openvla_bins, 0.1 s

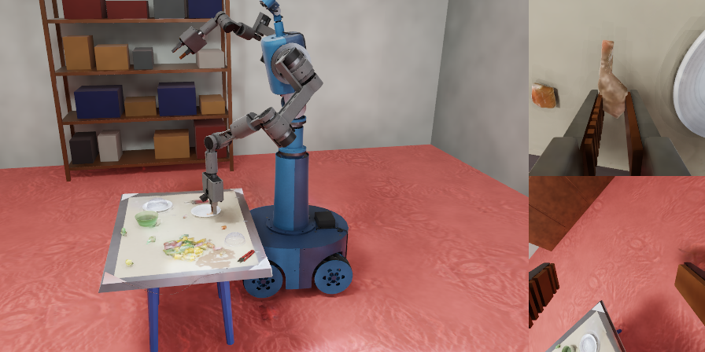R -448 -636 2482, -78 61 16, 35 21 91, 68. L -207 143 1965, 1 94 35, -43 -31 85, 12. Base. Camera 865, 0 -94 -34

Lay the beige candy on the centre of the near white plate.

128 128 128 128 128 128 255 122 121 147 128 129 128 32 128 128 128
